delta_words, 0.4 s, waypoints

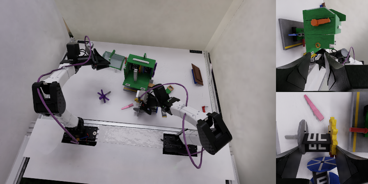R 51 858 356, -72 65 22, 22 -9 97, 69. L -172 695 559, 88 28 39, 35 -93 -12, 33. Camera 922, 2 88 47, 100 -2 0

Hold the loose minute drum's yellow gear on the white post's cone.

R down 8 away 2 tipaway 1 tipleft 1 close 41 L right 0 tipaway 0 open 1
